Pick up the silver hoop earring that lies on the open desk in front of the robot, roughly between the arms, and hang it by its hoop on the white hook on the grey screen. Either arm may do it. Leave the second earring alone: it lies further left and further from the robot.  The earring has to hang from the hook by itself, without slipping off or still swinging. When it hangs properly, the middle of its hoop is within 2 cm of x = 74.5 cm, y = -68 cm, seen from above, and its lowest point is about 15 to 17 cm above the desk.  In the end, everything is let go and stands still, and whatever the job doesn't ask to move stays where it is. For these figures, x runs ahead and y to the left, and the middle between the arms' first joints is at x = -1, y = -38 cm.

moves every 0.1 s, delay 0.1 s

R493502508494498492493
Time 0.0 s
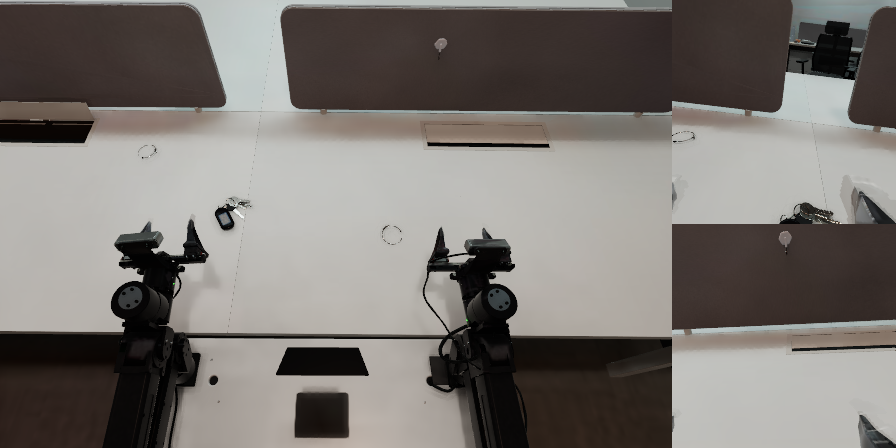C560 R571676350497500600600506503087 L419669348496496600599490504087

R486504515488496483493
R483500519485493474484
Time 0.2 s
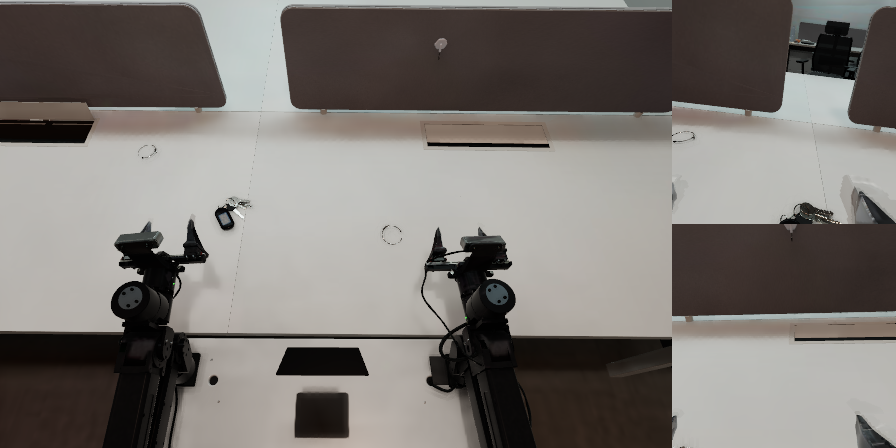C560 R568679352494511599600498507081 L419669348496496600599490504087

R482500521483491469488
R481504519480487467482
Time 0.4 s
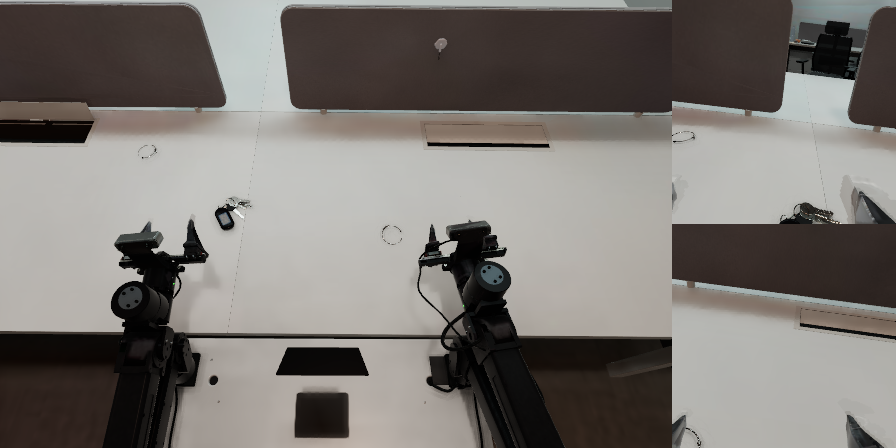C560 R564678357491524597597481514069 L419669348496496600599490504087

R482507516479485466488
R483509513480482467482
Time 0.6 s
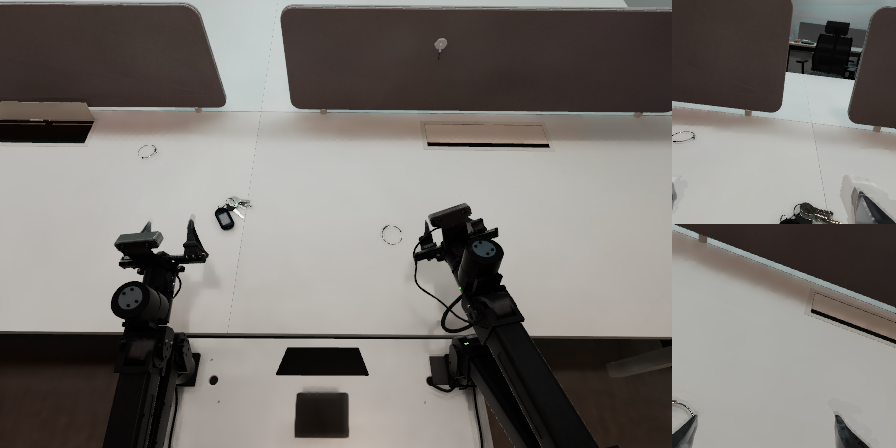C560 R560679360488539591589464527058 L419669348496496600599490504087

R483511511480480468488
R483511509480477469482
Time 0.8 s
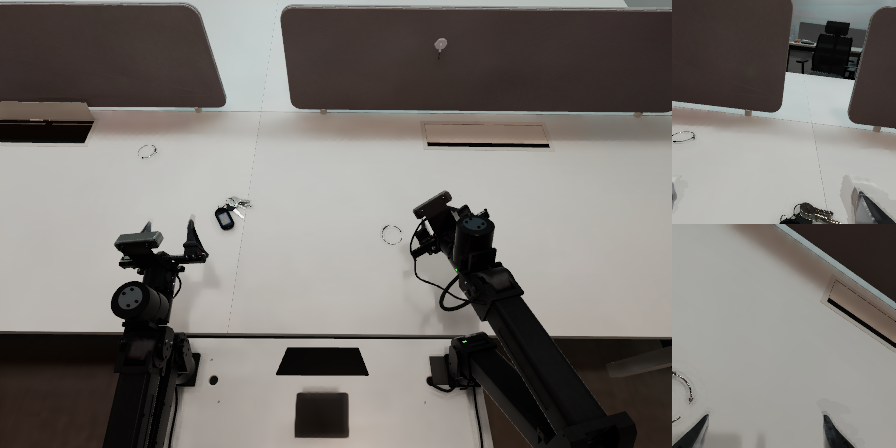C560 R557681363487554583577453543047 L419669348496496600599490504087

R484510508481475470488
R483512506480472472483
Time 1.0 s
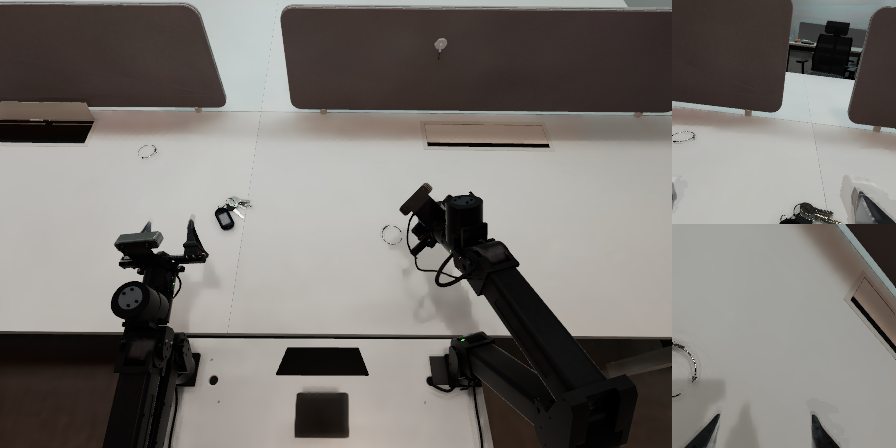C560 R554683366487567573559446560036 L419669348496496600599490504087

R483513505480471474488
R483514504480469476492
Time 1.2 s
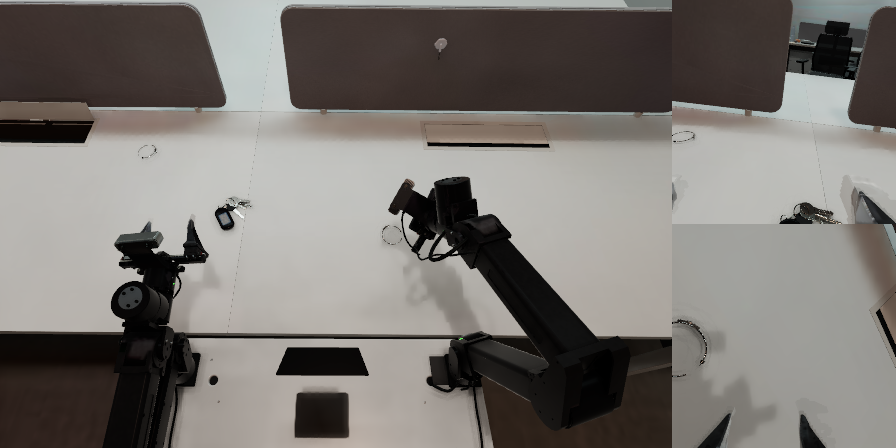C560 R550685368487578561538448576025 L419669348496496600599490504087

R483515503480468477500
R484516501480467479500
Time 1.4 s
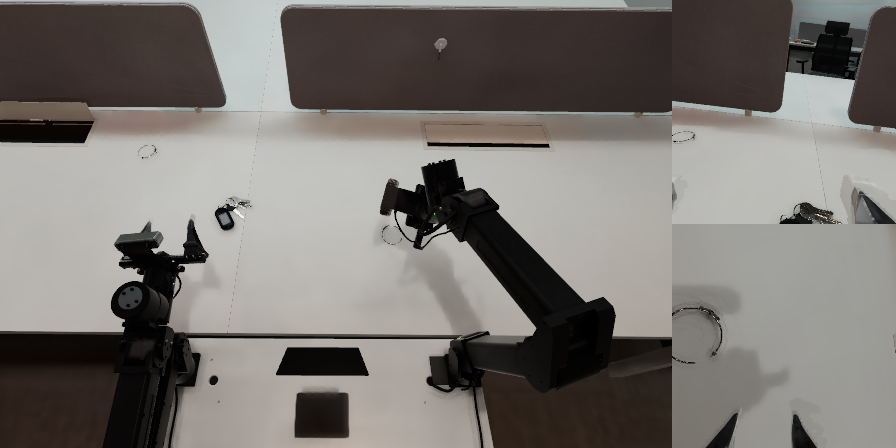C560 R547687370488587547515454588023 L419669348496496600599490504087

R485517500479466481500
R485520499478466483500
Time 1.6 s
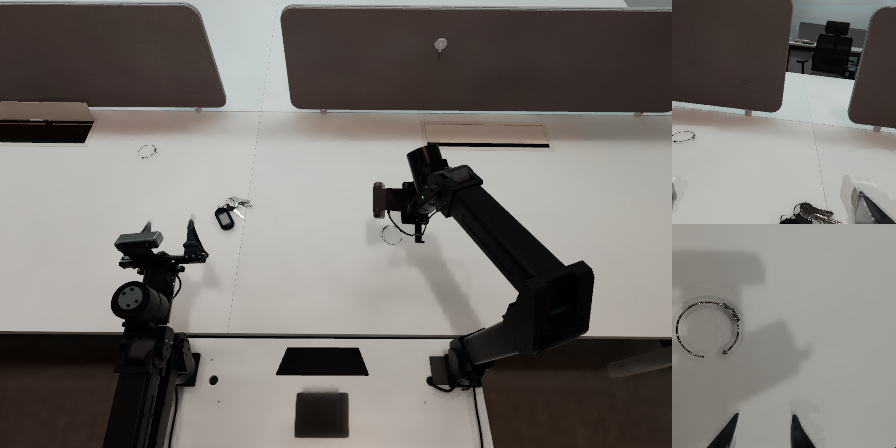C560 R544690371491594533491466594023 L419669348496496600599490504087

R485522498478465485500
R488523497479467488500
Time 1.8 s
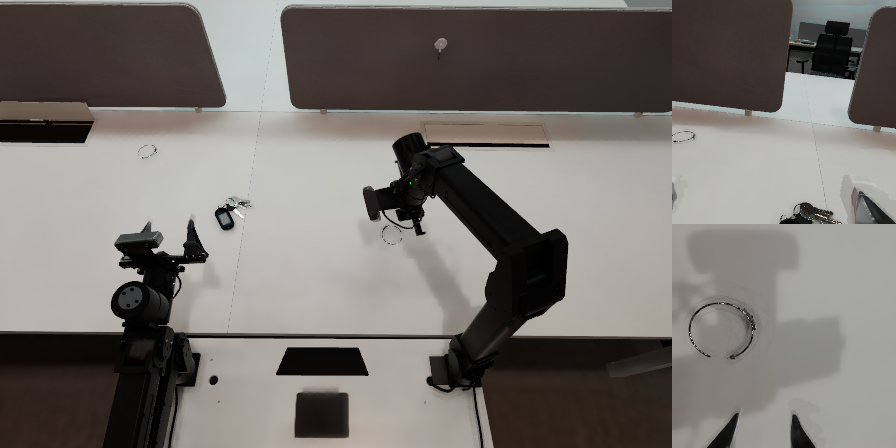C560 R540695372495598519468481593023 L419669348496496600599490504087

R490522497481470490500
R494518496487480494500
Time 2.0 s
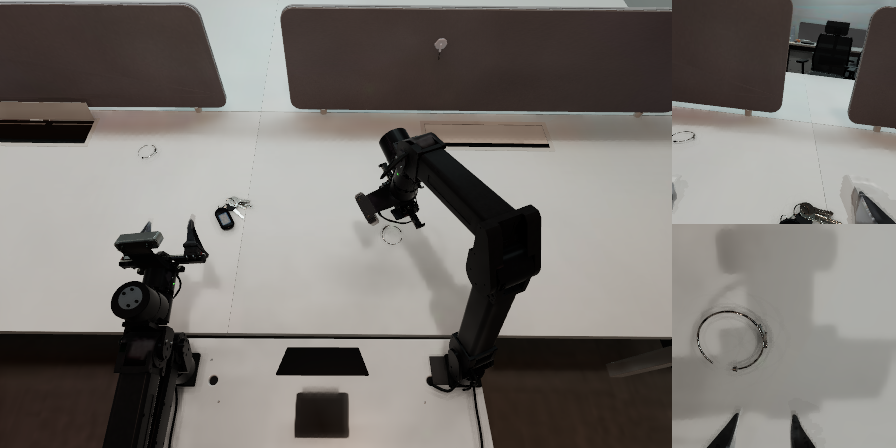C560 R538699373499600506450494587023 L419669348496496600599490504087

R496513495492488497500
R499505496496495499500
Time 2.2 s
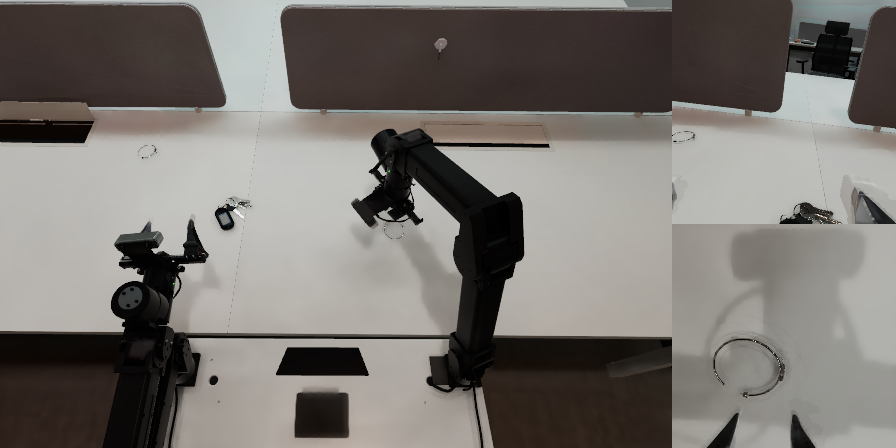C560 R537702373500600502443499582023 L419669348496496600599490504087

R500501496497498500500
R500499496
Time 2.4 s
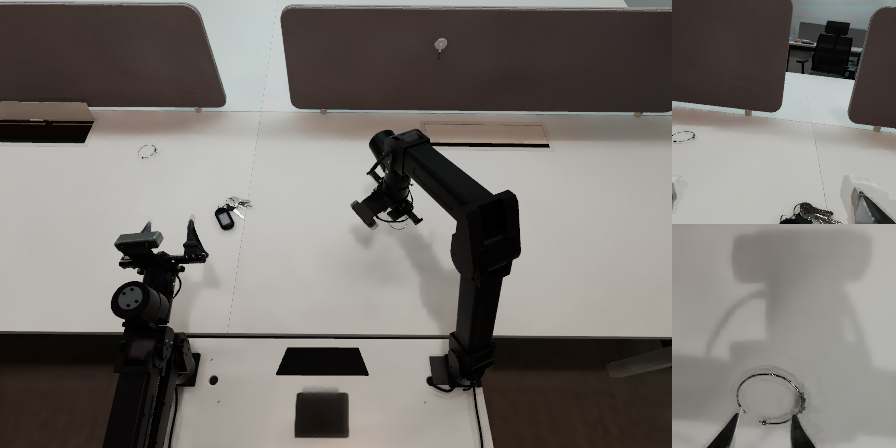C560 R537703373501600501442499582023 L419669348496496600599490504087

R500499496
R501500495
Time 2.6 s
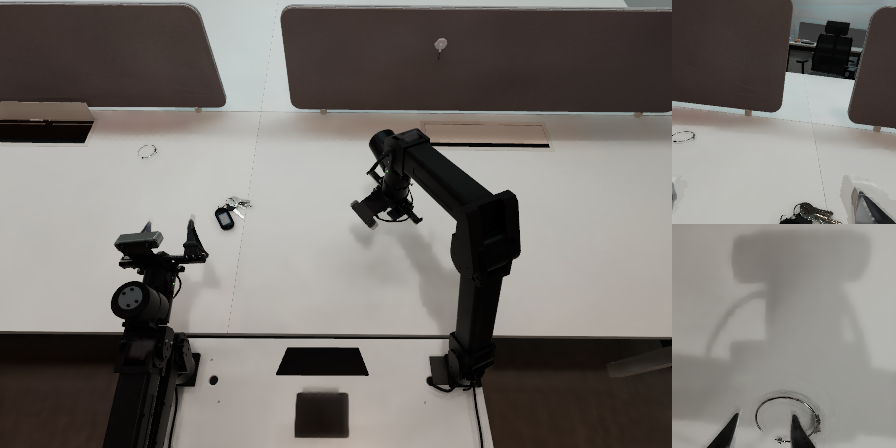C560 R537703373501600501442499582023 L419669348496496600599490504087

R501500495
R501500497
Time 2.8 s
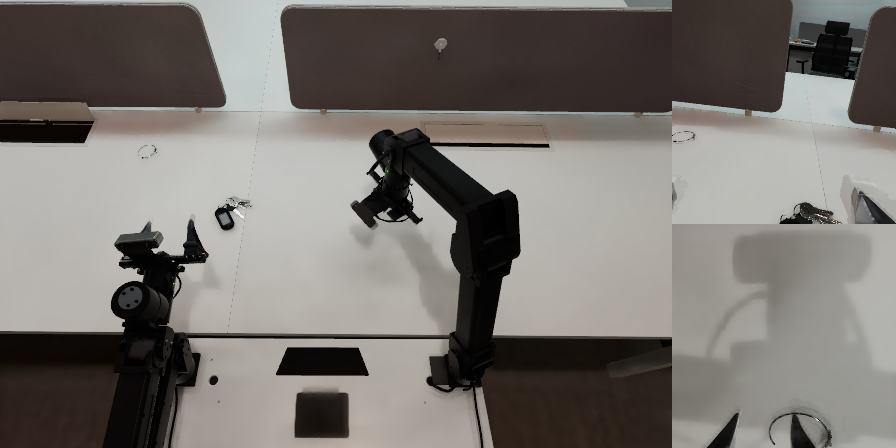C560 R537703373500600500442500582023 L419669348496496600599490504087

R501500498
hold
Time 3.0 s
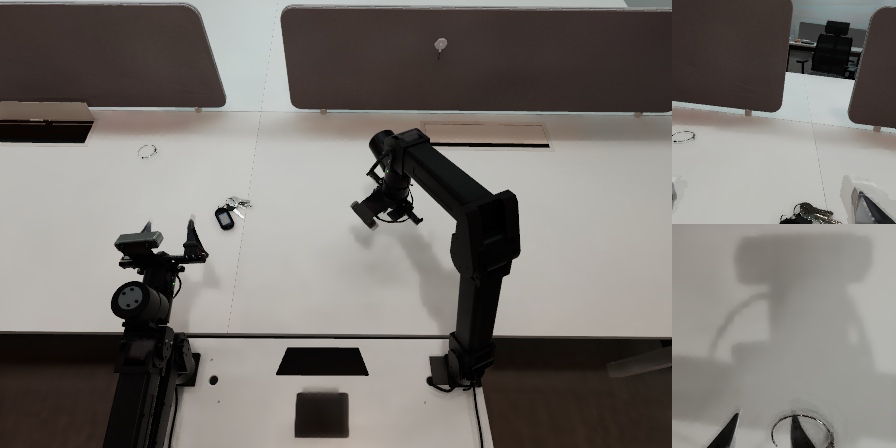C560 R537703372500600499442501581023 L419669348496496600599490504087

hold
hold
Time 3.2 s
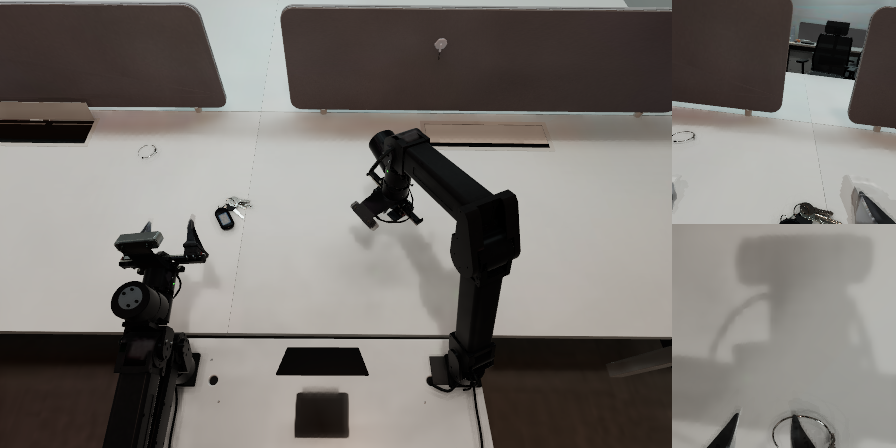C560 R537703372500600499442501581023 L419669348496496600599490504087

R504501510500501500500
R507502519500503500500
R513506529500505499500
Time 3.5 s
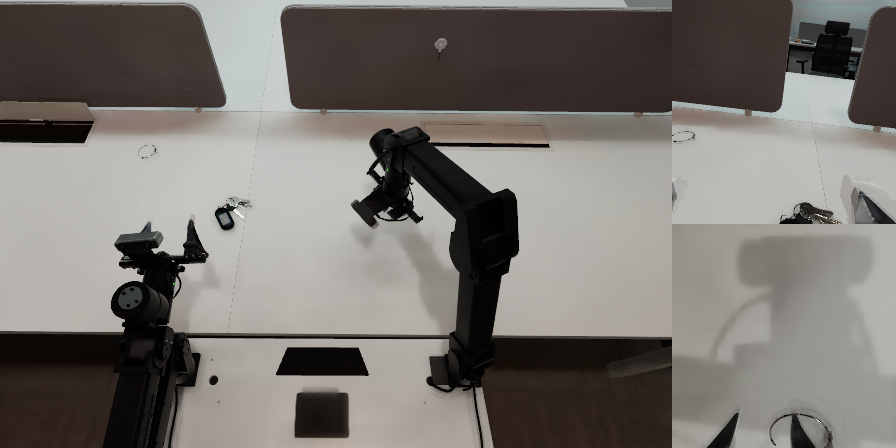C560 R538703376500600499443501582023 L419669348496496600599490504087

R514507534500506499500
R516509536500507499500
